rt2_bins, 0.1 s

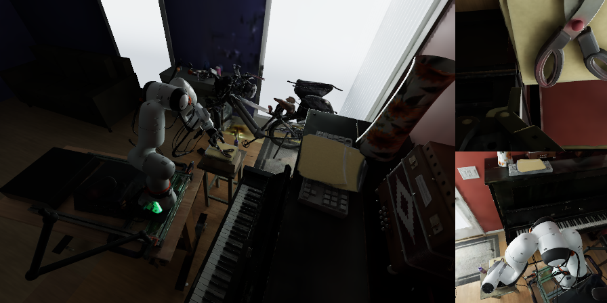R 484 -220 105, -15 -57 -81, 97 -26 0, 70. Camera -556 -518 1102, 69 17 -70, 23 -97 0

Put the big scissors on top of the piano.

0 128 128 123 127 128 128 52
